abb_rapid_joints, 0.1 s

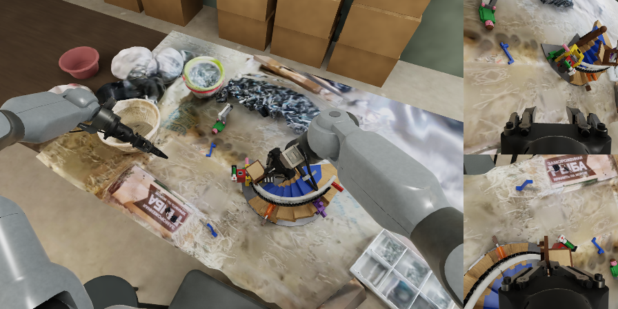R joints 62 74 -106 80 42 25 -51, 528 39 211, 0 37 -93, 43 84 33, 6. L joints 110 37 -28 -70 -111 23 70, 470 377 167, 18 -75 -64, -36 -65 66, 51. Camera 135 -39 949, 47 23 -85, 44 -90 0
T_ROB_R: MoveAbsJ [62.5,73.7,-106.3,79.6,42.2,24.7,-51.1], vmax, fine, tool0;
T_ROB_R: g_MoveTo 5.9;
T_ROB_L: MoveAbsJ [109.8,37.2,-28.1,-69.9,-111.1,23.5,69.6], vmax, fine, tool0;
T_ROB_L: g_MoveTo 51.1;

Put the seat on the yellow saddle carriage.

T_ROB_R: MoveAbsJ [56.3,78.3,-105.1,65.1,57.7,17.8,-63.8], vmax, fine, tool0;
T_ROB_R: g_MoveTo 0.0;
T_ROB_L: g_MoveTo 52.4;
